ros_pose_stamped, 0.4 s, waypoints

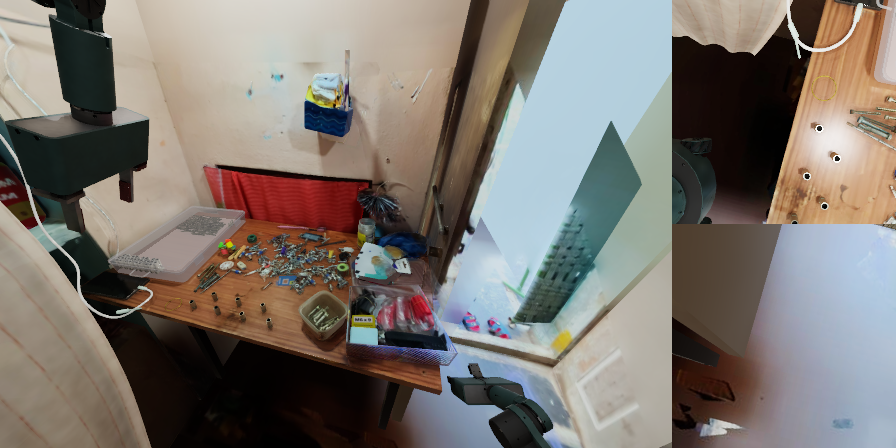R 598 -408 -308, 58 -2 -81, 0 -100 2, 86. L 580 374 315, 0 40 -92, 100 0 0, 86. Base. Head 0 32. Camera 252 0 489, 85 0 -53, 0 -100 0
right_pose: {position: {x: 0.5981, y: -0.4082, z: -0.3081}, orientation: {x: 0.952, y: 0.001, z: 0.307, w: 0.008}}
right_gripper: {position: 0.0860}
left_pose: {position: {x: 0.5803, y: 0.3742, z: 0.3147}, orientation: {x: -0.691, y: -0.693, z: -0.146, w: 0.143}}
left_gripper: {position: 0.0860}
base: {forward: 0.0000, left: 0.0000, turn_left: 0.000}
head: {pan: 0.001, tilt: 0.566}

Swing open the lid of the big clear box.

right_pose: {position: {x: 0.5980, y: -0.4083, z: -0.3081}, orientation: {x: 0.951, y: 0.000, z: 0.308, w: 0.008}}
left_pose: {position: {x: 0.5804, y: 0.3741, z: 0.3147}, orientation: {x: -0.691, y: -0.693, z: -0.146, w: 0.143}}
base: {forward: 0.0187, left: 0.0067, turn_left: -0.026}
